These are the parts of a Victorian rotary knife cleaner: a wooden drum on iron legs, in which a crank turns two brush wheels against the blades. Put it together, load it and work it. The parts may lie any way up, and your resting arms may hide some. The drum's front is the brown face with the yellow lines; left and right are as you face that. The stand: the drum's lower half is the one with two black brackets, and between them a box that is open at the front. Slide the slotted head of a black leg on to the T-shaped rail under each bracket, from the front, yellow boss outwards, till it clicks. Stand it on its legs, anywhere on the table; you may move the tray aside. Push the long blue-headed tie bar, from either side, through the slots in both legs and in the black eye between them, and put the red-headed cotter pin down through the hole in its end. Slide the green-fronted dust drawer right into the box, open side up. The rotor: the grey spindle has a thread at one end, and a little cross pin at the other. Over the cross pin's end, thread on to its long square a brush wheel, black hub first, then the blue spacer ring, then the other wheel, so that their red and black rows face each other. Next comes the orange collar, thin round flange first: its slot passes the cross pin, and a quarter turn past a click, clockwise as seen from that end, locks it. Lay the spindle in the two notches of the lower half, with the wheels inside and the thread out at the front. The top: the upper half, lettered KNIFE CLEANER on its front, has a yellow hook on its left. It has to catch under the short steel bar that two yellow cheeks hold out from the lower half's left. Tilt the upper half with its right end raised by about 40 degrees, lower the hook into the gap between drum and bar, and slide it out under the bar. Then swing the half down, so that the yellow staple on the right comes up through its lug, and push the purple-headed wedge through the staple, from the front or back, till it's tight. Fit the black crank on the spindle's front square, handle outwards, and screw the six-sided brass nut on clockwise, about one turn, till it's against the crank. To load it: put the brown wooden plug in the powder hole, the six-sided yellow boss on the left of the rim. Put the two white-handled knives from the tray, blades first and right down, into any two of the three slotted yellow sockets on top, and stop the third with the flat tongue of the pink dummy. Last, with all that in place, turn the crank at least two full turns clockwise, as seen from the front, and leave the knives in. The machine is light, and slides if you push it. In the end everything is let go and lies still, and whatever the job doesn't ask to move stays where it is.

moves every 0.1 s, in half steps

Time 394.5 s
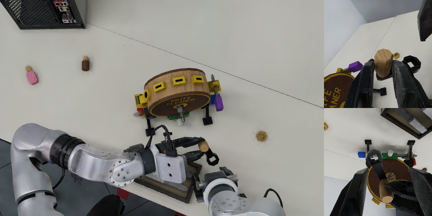C572 R525691277493585553402503482046e560651224 L524688289592524530514551415020e438678289

hold
hold
hold
hold
hold
